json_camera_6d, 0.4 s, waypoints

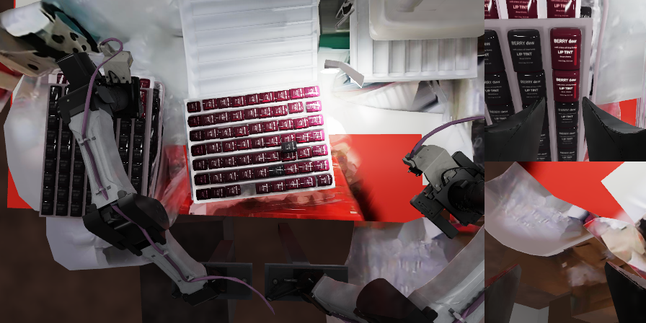R 432 91 630, 5 5 100, 69 -73 0, 87. L -296 -146 815, 7 -31 95, 100 6 -5, 37. Camera 939, -6 -4 -100
{"right": {"position": [0.432, 0.091, 0.630], "rotation": [-0.726, -0.683, 0.073, 0.685, -0.728, 0.004], "gripper": 0.087}, "left": {"position": [-0.296, -0.146, 0.815], "rotation": [0.044, -0.950, -0.310, 0.996, 0.064, -0.054], "gripper": 0.037}}

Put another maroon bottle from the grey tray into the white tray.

{"right": {"position": [0.432, 0.091, 0.630], "rotation": [-0.727, -0.683, 0.073, 0.685, -0.729, 0.003], "gripper": 0.087}, "left": {"position": [-0.293, -0.147, 0.823], "rotation": [0.029, -0.955, -0.295, 0.997, 0.047, -0.054], "gripper": 0.036}}
